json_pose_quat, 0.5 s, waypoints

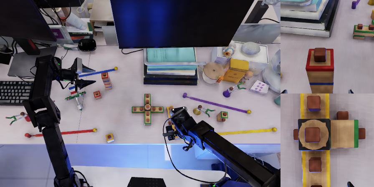R 250 -139 69, 34 8 -94, 24 -97 0, 59. L 482 268 131, 17 -93 -34, -98 -18 0, 55. Camera 13 3 945, 43 4 -90, 4 -100 -3
{"right": {"position": [0.250, -0.139, 0.069], "rotation": [0.020, -0.977, -0.120, -0.174], "gripper": 0.059}, "left": {"position": [0.482, 0.268, 0.131], "rotation": [0.368, 0.628, -0.524, 0.443], "gripper": 0.055}}

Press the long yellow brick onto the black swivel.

{"right": {"position": [0.269, -0.133, 0.016], "rotation": [0.020, -0.978, -0.120, -0.172], "gripper": 0.060}, "left": {"position": [0.483, 0.268, 0.131], "rotation": [0.367, 0.628, -0.525, 0.443]}}
